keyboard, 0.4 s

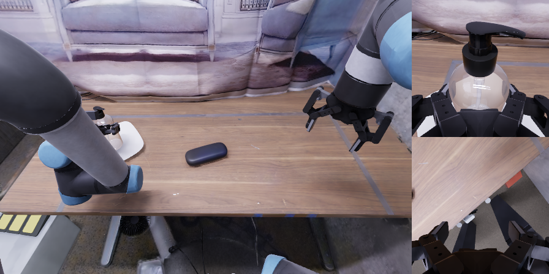R 268 347 324, -2 100 -2, 74 0 -67, 85. L -383 545 580, -3 51 86, 100 0 4, 66. Camera 656, -1 73 69, 100 2 0

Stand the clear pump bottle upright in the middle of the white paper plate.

L> x34
